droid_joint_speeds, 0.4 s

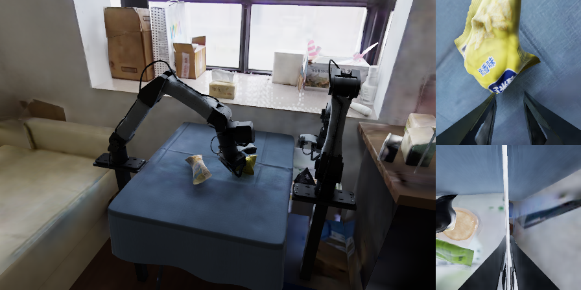R joints -4 116 59 -27 -15 -94, 346 -377 -54, 11 26 -96, 99 1 12, 5. L joints -90 128 100 -50 -10 -47, 32 -76 26, 18 -19 -96, -67 -74 2, 45. Camera -879 -256 671, 84 23 -50, 26 -96 0

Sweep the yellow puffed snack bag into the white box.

[0.00, 0.00, 0.00, 0.00, 0.00, 0.00, 1.00, 0.18, 0.21, 0.13, 0.58, -0.24, 0.41, 0.54]
